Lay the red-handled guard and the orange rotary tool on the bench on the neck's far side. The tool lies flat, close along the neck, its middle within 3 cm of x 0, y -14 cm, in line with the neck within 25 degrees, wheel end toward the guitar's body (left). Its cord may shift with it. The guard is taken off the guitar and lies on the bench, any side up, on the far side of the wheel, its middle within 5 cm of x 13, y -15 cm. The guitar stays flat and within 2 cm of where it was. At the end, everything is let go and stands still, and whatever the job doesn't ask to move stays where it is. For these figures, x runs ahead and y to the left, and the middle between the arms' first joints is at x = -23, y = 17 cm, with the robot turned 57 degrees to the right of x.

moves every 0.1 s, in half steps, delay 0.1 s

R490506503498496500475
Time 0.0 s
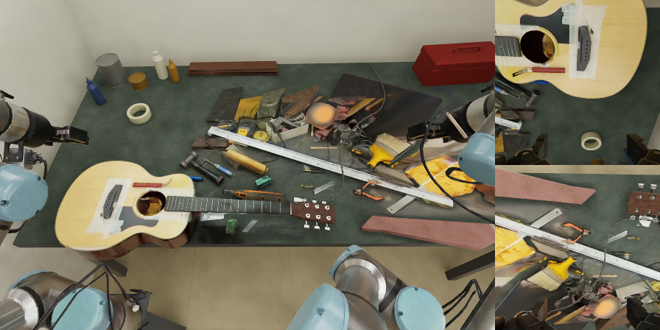C555 R610642367496589545400495501088 L382640370500589546400500500088

R482512505496492500475
R457528512490478499475
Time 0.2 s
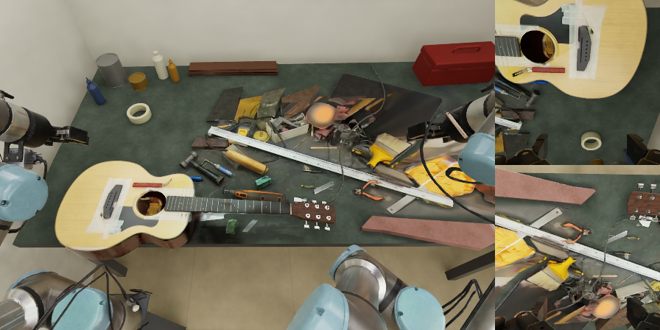C555 R610642367496589545400495501088 L382640370500589546400500500088

R433544518486466499490
R400568526480450498488
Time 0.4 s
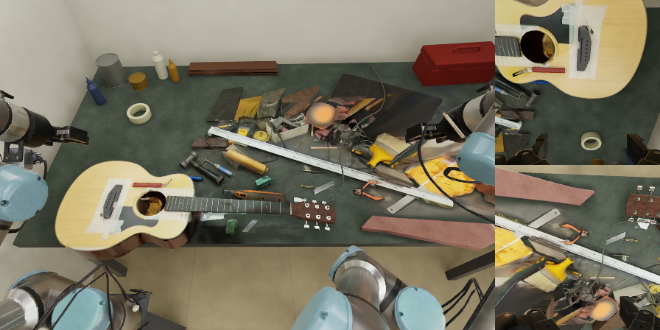C555 R607644368494590543400496496063 L382640370500589546400500500088

R372586533474436498500
R351600539468426499500
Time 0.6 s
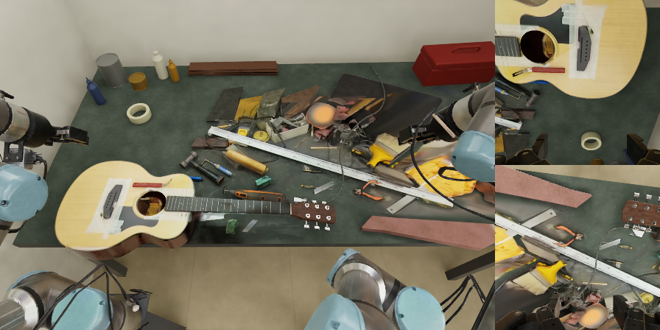C555 R601648370490592538401495485063 L382640370500589546400500500088

R335610542466418497500
R327614545464414497500
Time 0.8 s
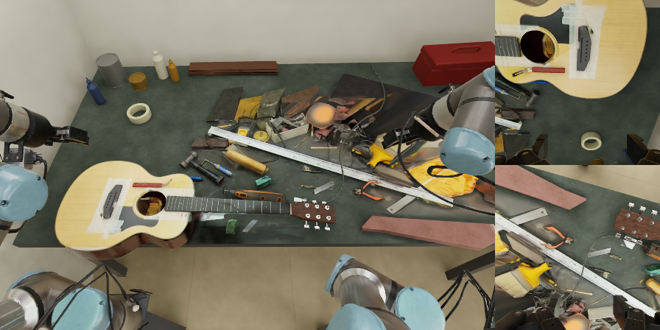C555 R592654372485594529405494470063 L382640370500589546400500500088

R323616545464412497500
R321618545462410497500
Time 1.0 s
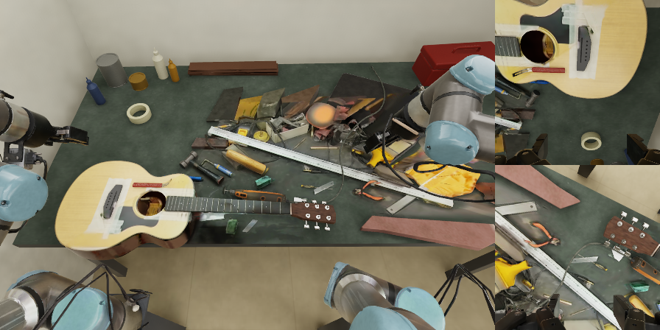C555 R581661375481596519412492454063 L382640370500589546400500500088

R319618545462410497500
R319620543462412497500
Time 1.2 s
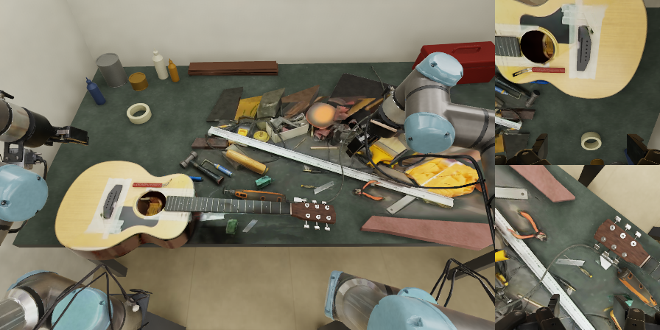C555 R571668378479597507422488439063 L382640370500589546400500500088

R319620541464412497500
R323624539464414497500
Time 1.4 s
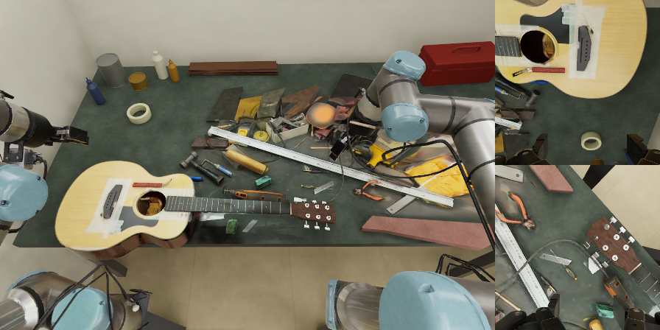C555 R560675381479598496434483427063 L382640370500589546400500500088

R324626535466416499500
R328632530468422499500
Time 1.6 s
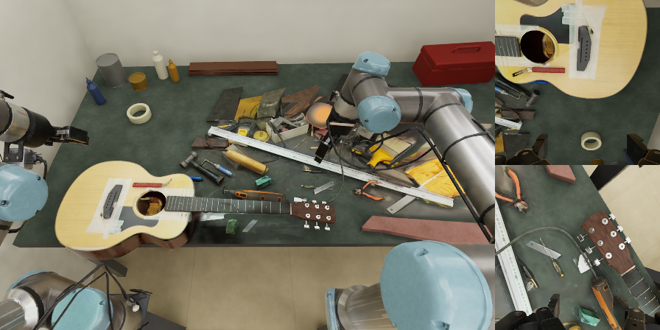C555 R550683383482597485448477418063 L382640370500589546400500500088

R329638524470428499500
R338644511474438498500
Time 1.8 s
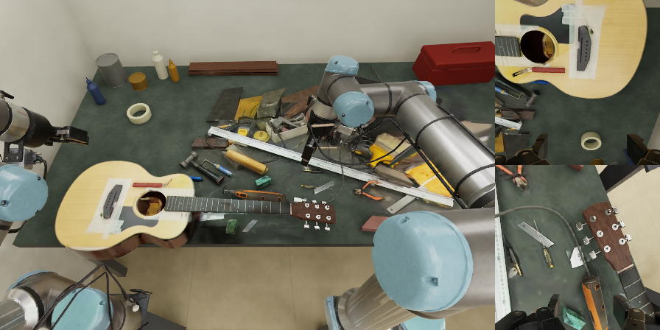C555 R539690385485596475462472412063 L382640370500589546400500500088

R346650503478448498500
R369642489484464499500
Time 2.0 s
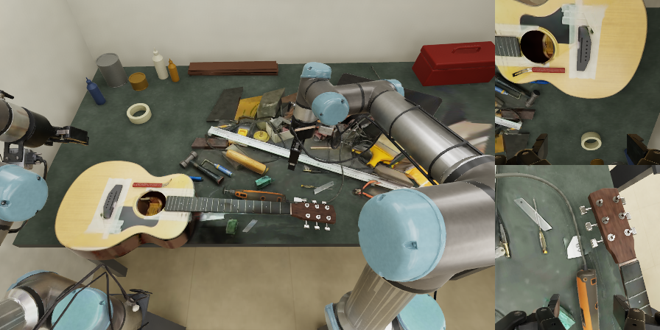C555 R530699386489594469473467410063 L382640370500589546400500500088

R390632481490476499500
R418606481494486499500
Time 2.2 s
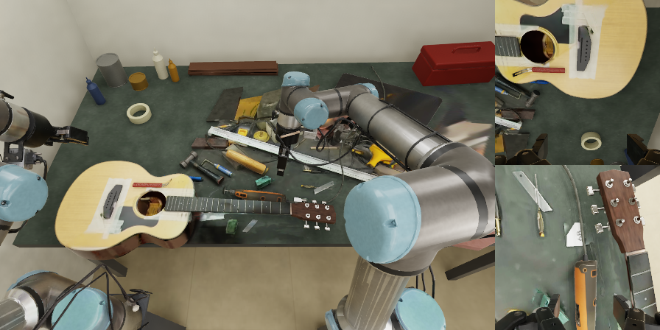C555 R522708385492593465480464409063 L382640370500589546400500500088

R440580481496492500500
R463554485
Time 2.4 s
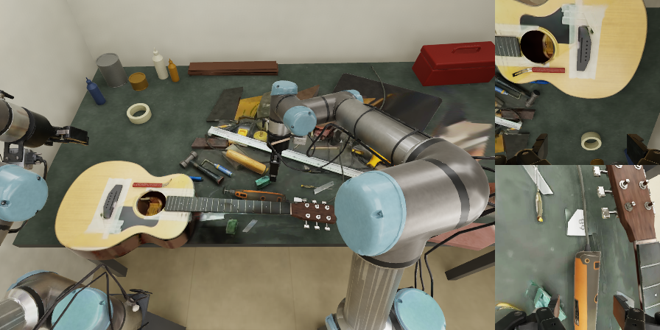C555 R517714384493593464482463409063 L382640370500589546400500500088

R477532490
R488518495
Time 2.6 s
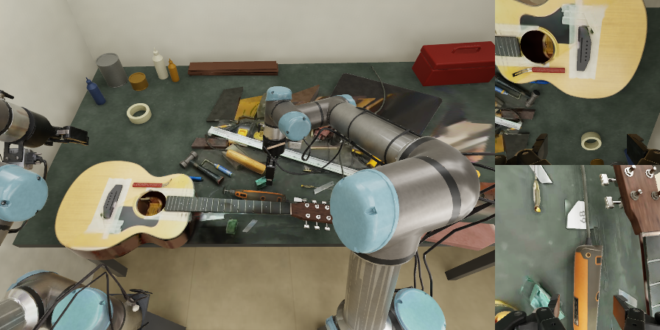C555 R515717383493593463483463409063 L382640370500589546400500500088

R494510497
R498506498
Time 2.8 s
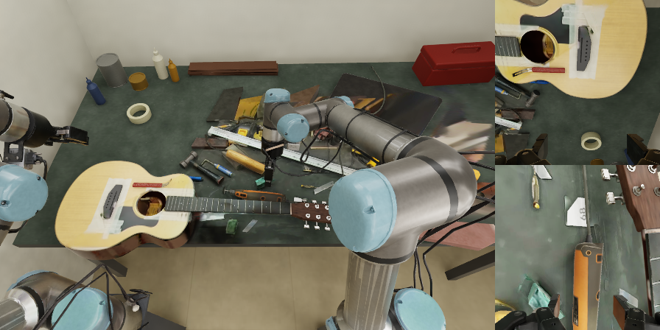C555 R515717383493593463483462409063 L382640370500589546400500500088

hold
hold
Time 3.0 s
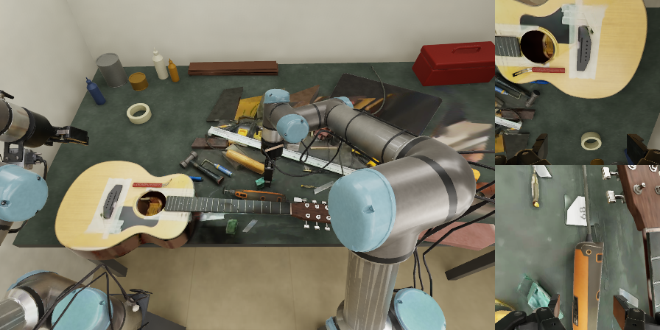C555 R514718383493593463483462409063 L382640370500589546400500500088

hold
hold
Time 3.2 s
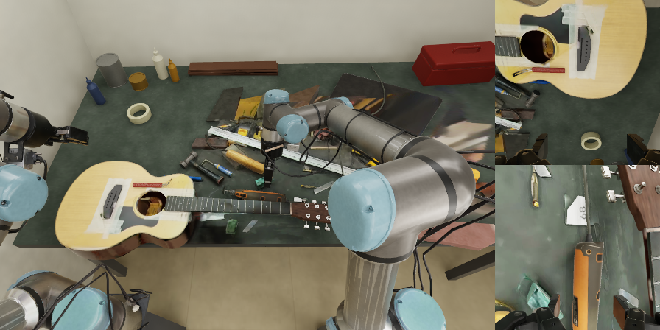C555 R514718383493593463483462409063 L382640370500589546400500500088

hold
R500508494500502500500
R497518486500504500500
R494546470502506500500
R490570457502508500500
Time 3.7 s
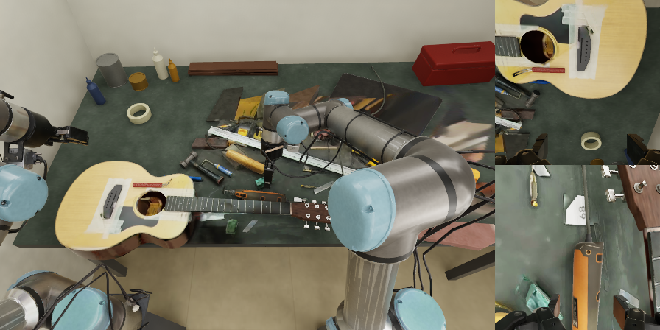C555 R514720382492593463482462409063 L382640370500589546400500500088

R490582455502508500500
R490584457
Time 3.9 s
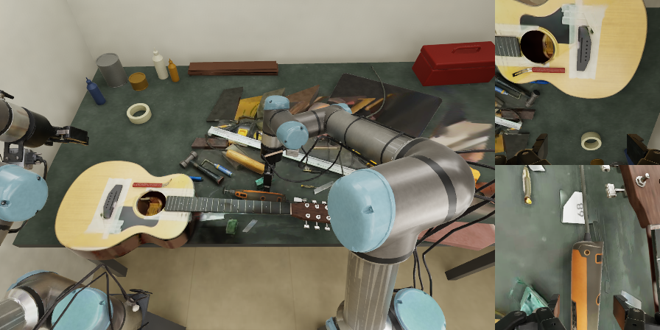C555 R514724379492593463481462409063 L382640370500589546400500500088

R491572465
R494562472
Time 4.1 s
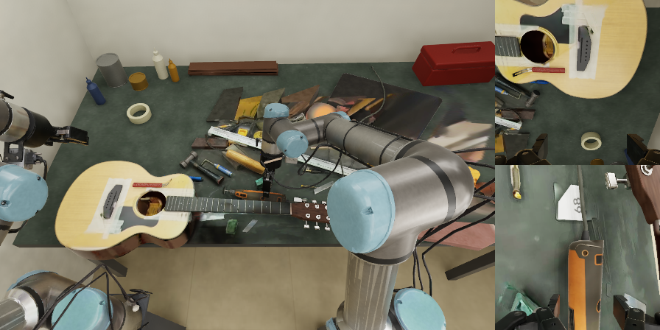C555 R513729377491593464479463409063 L382640370500589546400500500088

R495542482
R497526488
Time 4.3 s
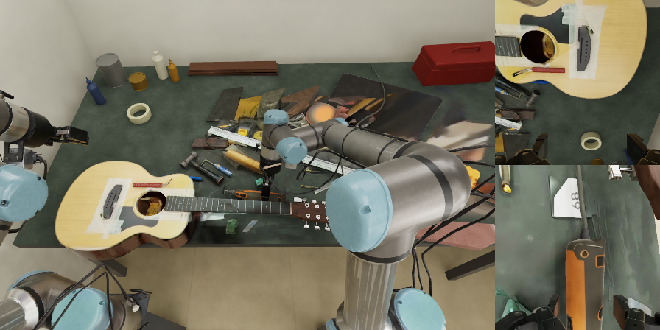C555 R513733375491593464479463410063 L382640370500589546400500500088

R498516494
R500508496
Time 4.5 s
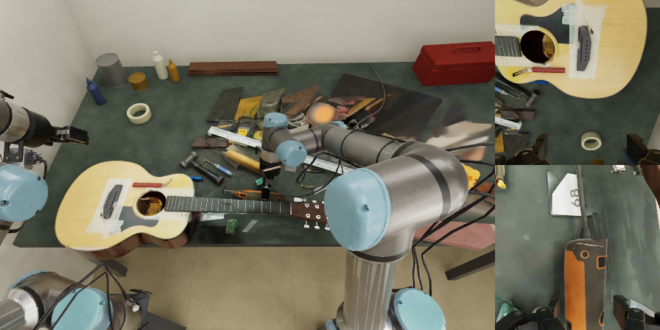C555 R513734374491593464479463410063 L382640370500589546400500500088

R500506498500500500460
R500504498500500500460
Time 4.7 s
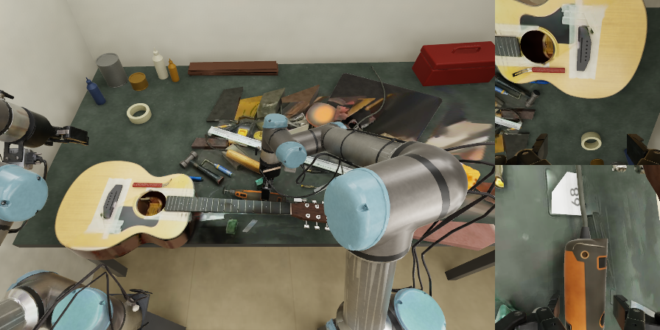C555 R513735374491593464479463410063 L382640370500589546400500500088

R500502500500500500460
hold
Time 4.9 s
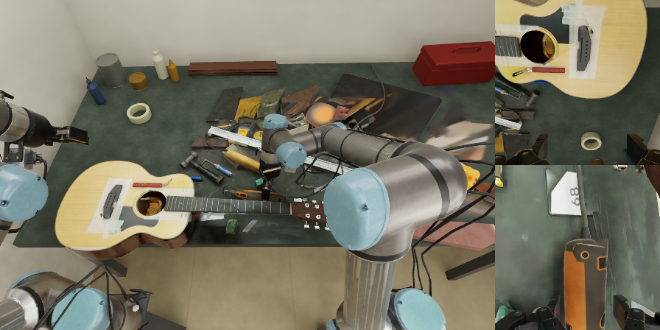C555 R513735374491593464479463410051 L382640370500589546400500500088

R500500500500500500460
R502494500500500500460
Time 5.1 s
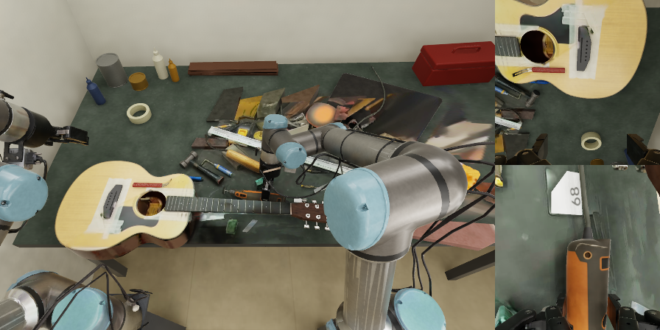C555 R513735374491593464479463410050 L382640370500589546400500500088

R502484500500500500460
R502474500500500500460
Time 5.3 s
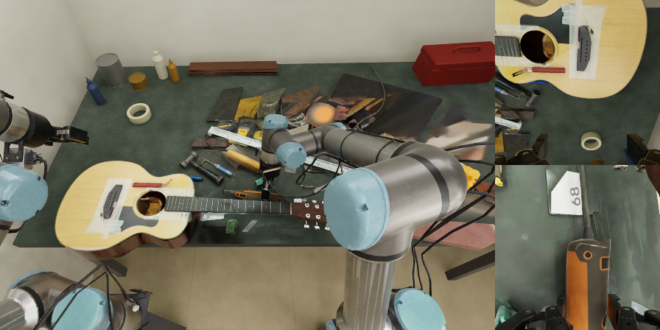C555 R513735374491593464479463410050 L382640370500589546400500500088

R500464502
R500458504
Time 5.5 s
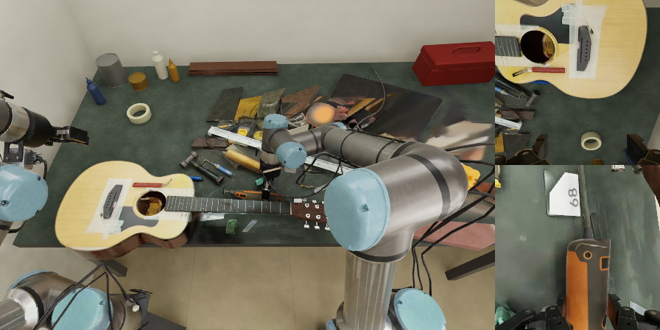C555 R513734374491593463479462410050 L382640370500589546400500500088

R500464504
R500474504
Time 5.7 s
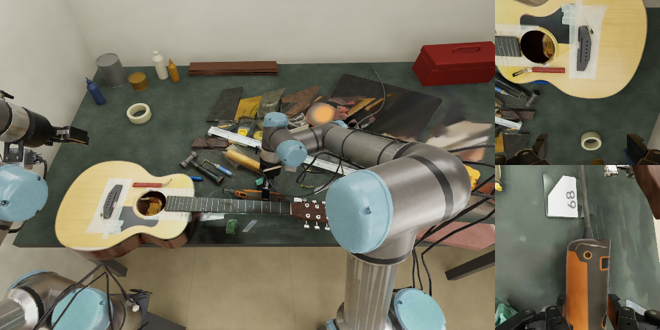C555 R513731374491593463479462410050 L382640370500589546400500500088

R500482504
R500488504
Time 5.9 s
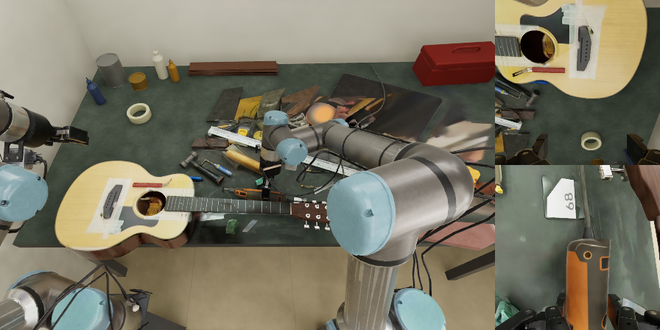C555 R513730374491593463479462410050 L382640370500589546400500500088

R500490504
R500492504
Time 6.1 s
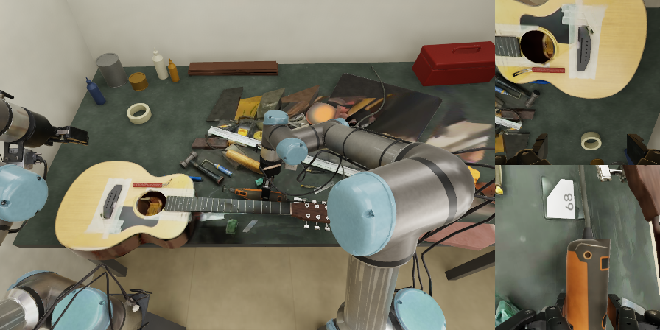C555 R513730374491593463479462410050 L382640370500589546400500500088

R500494504
R500496504
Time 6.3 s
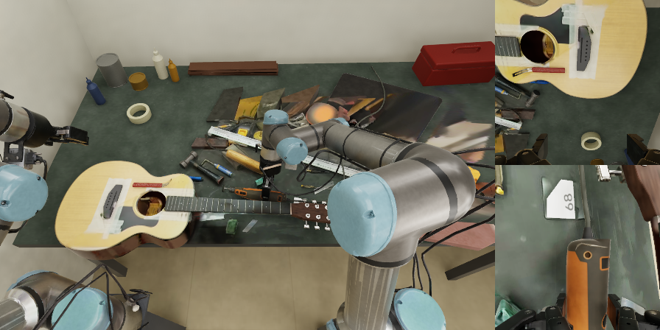C555 R513730374491593464479463410050 L382640370500589546400500500088

hold
hold
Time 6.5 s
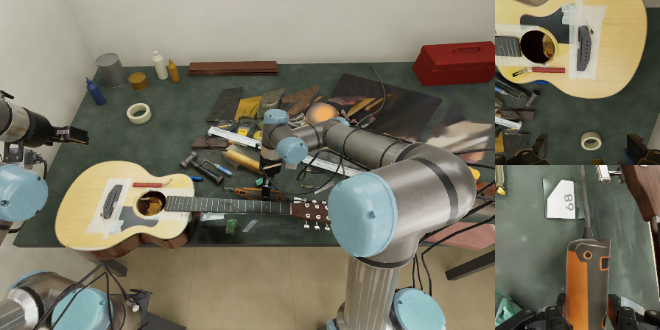C555 R513729374491593464479463410050 L382640370500589546400500500088

hold
hold
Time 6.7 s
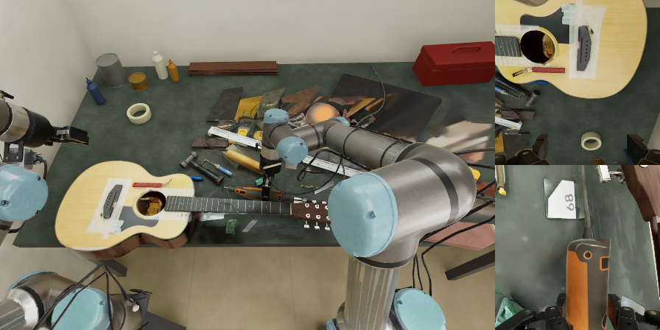C555 R513729374491593464479463410050 L382640370500589546400500500088

hold
hold
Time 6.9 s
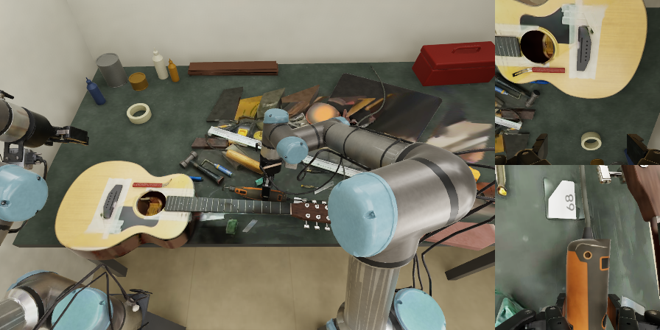C555 R513729374491593464479463410050 L382640370500589546400500500088

hold
hold
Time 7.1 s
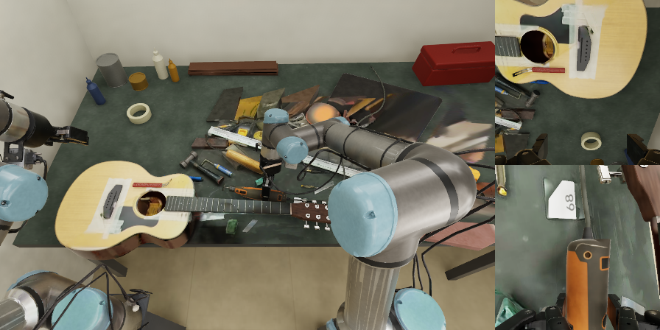C555 R513729374491593464479463410050 L382640370500589546400500500088

R494502499500494500490
R488502499500488500490
R472504500500474500490
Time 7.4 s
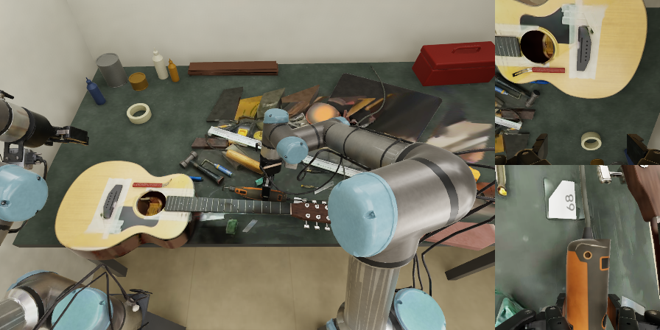C555 R513729374492593464480463409050 L382640370500589546400500500088

R458504500500462500490
R448506502500452500490
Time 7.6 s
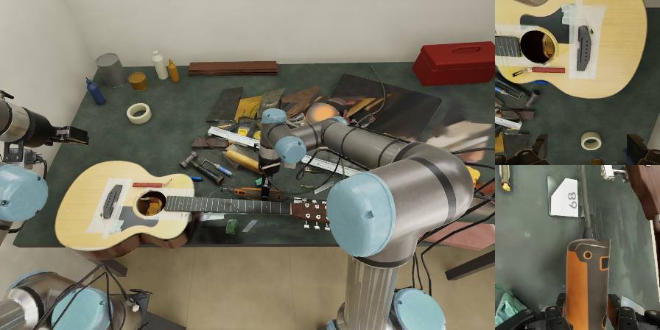C555 R511729375494593464485463408050 L382640370500589546400500500088

R440506501500448500490
R446514500500452500490
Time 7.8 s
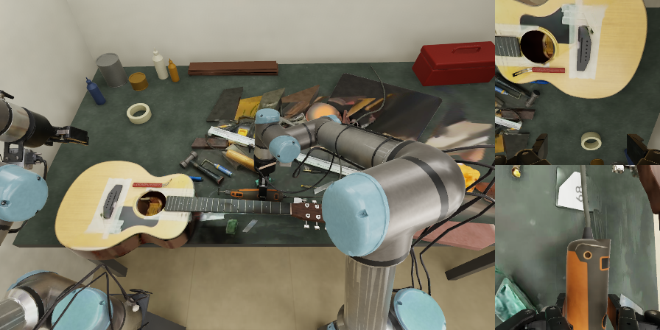C555 R508730375497593463495463407050 L382640370500589546400500500088

R454524498500460500490
R467530495500472500490
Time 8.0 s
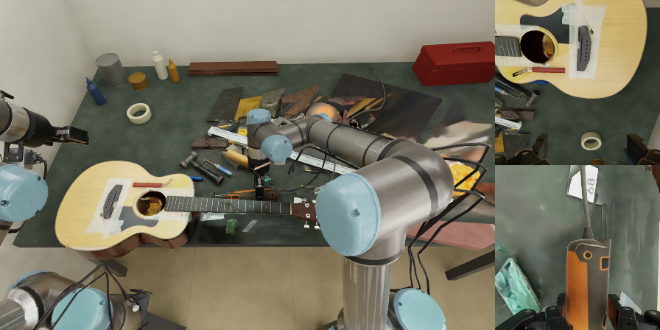C555 R504730375501593463504463407050 L382640370500589546400500500088

R479534492500482500490
R487528493500490500490
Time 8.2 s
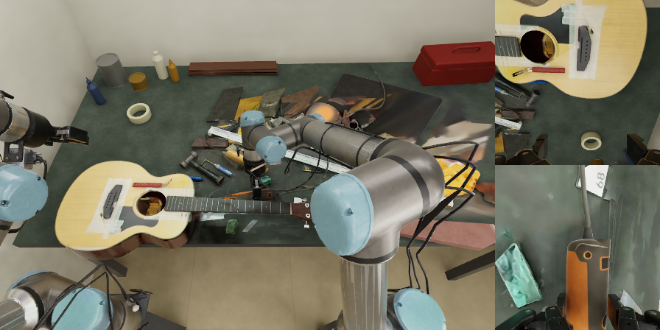C555 R503732375503593463509463407050 L382640370500589546400500500088

R494520495
R498512496
